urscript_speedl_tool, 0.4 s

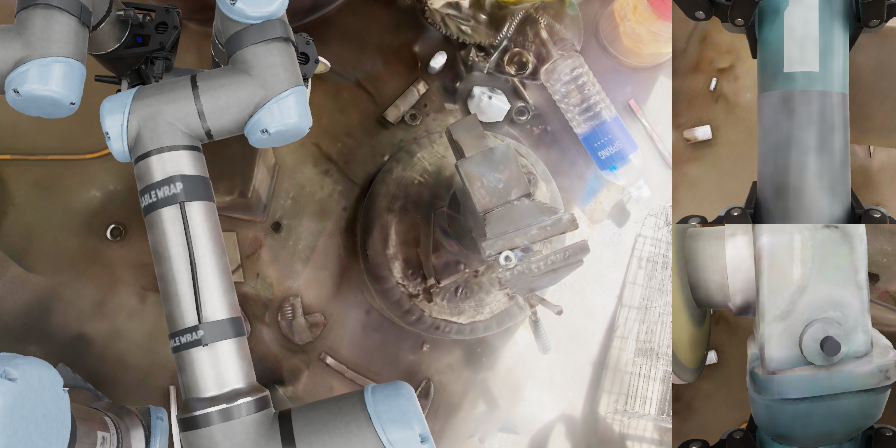R -156 966 356, -22 97 -3, -10 -5 -99, 59. L -264 962 368, 18 98 -10, -11 -8 -99, 56. Camera 1242, 0 99 16, 100 0 0

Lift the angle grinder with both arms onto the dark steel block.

speedl(in_tool([0.006, 0.109, 0.029, -0.11, -0.04, 0.02]), a=5) # right
rq_move(200) # right
speedl(in_tool([-0.007, 0.110, 0.033, -0.10, -0.04, -0.02]), a=5) # left
rq_move(209) # left
